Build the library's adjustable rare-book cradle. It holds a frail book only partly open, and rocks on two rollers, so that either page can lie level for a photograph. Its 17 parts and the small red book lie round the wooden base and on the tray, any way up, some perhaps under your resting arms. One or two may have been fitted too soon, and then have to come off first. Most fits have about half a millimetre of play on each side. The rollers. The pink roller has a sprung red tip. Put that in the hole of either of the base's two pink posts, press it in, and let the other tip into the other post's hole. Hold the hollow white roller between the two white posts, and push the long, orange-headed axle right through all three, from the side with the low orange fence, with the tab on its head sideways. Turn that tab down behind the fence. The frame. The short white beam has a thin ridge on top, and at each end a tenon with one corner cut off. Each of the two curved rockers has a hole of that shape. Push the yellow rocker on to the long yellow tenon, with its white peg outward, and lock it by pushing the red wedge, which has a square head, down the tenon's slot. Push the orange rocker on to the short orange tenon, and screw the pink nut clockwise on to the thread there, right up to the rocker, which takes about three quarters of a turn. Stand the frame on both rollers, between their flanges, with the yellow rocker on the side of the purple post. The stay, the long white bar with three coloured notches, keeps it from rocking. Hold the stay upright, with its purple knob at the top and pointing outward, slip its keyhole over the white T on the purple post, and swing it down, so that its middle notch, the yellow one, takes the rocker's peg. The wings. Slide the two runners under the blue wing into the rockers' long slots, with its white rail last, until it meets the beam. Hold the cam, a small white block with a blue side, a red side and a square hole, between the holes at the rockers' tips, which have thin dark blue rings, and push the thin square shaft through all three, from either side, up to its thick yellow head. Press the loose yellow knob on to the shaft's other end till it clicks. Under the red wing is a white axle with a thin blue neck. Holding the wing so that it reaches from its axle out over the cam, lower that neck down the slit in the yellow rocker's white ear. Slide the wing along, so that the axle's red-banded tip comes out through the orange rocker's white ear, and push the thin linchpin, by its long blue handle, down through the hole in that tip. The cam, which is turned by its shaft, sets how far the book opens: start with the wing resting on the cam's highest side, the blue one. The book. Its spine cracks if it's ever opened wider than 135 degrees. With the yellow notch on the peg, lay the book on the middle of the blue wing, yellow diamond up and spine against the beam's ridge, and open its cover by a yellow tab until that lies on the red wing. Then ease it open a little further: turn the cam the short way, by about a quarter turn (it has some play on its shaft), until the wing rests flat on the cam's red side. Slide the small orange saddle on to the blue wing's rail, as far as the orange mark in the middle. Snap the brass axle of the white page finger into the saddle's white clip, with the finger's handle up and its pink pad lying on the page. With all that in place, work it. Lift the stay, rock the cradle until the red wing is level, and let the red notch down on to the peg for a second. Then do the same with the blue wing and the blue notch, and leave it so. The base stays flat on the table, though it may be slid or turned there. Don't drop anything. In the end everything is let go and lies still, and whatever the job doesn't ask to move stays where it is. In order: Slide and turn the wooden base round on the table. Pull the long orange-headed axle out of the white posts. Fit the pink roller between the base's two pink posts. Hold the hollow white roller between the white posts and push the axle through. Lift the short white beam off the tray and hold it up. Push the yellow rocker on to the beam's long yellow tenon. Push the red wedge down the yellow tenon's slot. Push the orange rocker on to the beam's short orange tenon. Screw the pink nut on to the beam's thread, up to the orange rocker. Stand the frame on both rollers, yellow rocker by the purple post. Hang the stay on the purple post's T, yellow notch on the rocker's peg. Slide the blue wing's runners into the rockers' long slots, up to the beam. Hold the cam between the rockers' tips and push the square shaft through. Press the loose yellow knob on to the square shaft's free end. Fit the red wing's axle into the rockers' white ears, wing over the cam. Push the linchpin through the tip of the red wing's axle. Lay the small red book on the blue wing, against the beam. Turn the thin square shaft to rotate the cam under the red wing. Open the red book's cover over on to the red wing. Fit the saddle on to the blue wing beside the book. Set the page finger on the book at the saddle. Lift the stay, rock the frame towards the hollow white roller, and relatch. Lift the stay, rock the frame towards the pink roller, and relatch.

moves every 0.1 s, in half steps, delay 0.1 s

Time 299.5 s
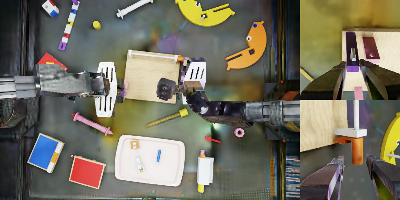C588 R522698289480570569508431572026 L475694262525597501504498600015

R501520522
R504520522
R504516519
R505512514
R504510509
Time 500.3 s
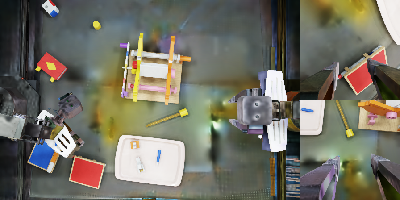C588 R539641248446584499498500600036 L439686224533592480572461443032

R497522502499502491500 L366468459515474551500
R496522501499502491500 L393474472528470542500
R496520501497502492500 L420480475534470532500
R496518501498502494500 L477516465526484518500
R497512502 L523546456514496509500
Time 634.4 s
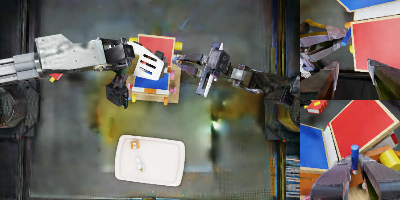C588 R510677285409526531533503594008 L502659282547587512419538545033

R500500500500500500515
hold
hold
hold
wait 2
R521490495 L472500506498494501530
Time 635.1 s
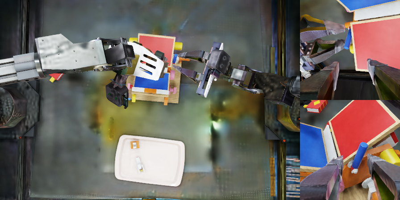C588 R510677285409526531533503594028 L502659282547587512419538545033

R543484488 L445504510495490504530
R570486501506498505500 L401508518492478506517
R588496515511496509500 L368516527489468508500
R578504525509492516500 L353530536485460511500
R560506518503488520500 L352542541483454515500
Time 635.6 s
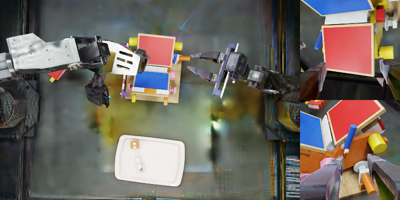C588 R522676285407522530531500595028 L484661285542590514412537532062

R527510520491482524500 L353552543480446517500
R500512527483478527500 L353558540479444518500
R483514535480478527500 L352562531477440519500
R476514542482480526500 L352564524475436521500
R480512534486486518500 L352566511474432522500
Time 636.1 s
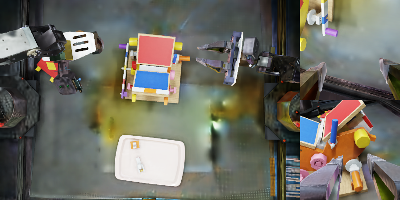C588 R526679291402507516517512598028 L452671293526596514405528487062

R488508528491490514500 L351566503474430522500
R495504516496496508500 L351566490474428522500
R500500510 L353568479473426520500
R500496507 L372568467477434519500
R500496507 L388568463479442518500
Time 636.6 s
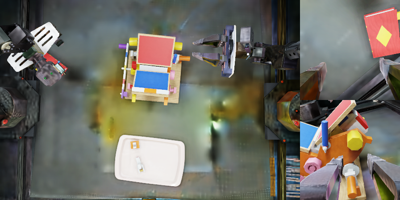C588 R524681294401501510510518598028 L420683292507600505425509435062

R500496507 L433564472485466513500
R500496507 L464558484489482508500
R501496504 L486540491494494505500
L490524493495496504500
L492514493495498504500
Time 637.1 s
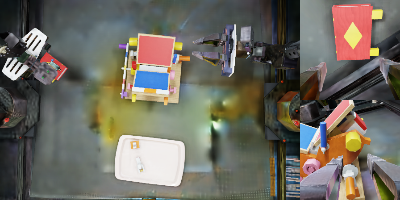C588 R524681295401500511510518598028 L409692288501600500439501421062

L492512493495498504500
L494512495495498504500
L492512496495498504500
L495508496
L496506498
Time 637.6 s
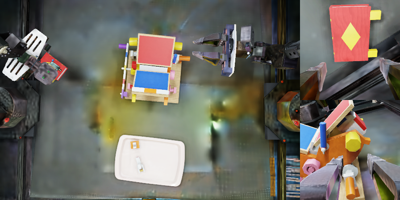C588 R524681295401500511510519598028 L409693287501600499439499420062

L499502498
hold
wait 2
L505524496501502502500
L511544495501504502500
L509550496
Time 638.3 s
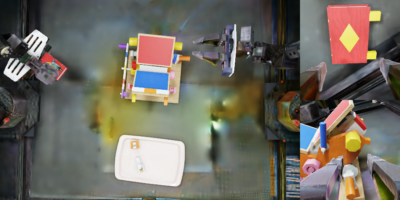C588 R524681295401500511510519598028 L409696287500600498440498420062

L508542497
L504528499
L504516499
L503510498
L502508496
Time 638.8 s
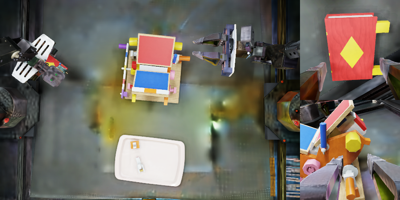C588 R524680295401500511510518598028 L410703287499600498439498421062

L503510498
L502510499
L502510499
L502510499
L502508499
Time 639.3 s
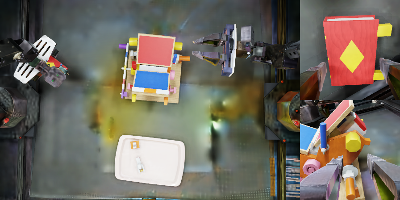C588 R524680295401500511510518598028 L410705286499600498439498421062

L500508500
L500504500
hold
hold
hold
